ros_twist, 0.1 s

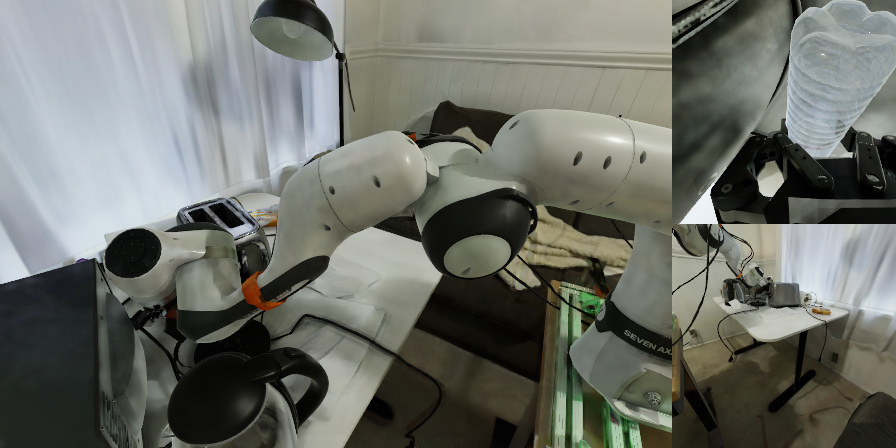R 822 293 27, 54 -30 -79, -4 92 -38, 61. Camera 223 560 552, 45 -73 -51, -85 -52 0

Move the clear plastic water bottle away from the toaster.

twist: {linear: {x: 0.004, y: 0.002, z: 0.022}, angular: {x: 0.00, y: 0.00, z: 0.00}}
gripper: {position: 0.021}
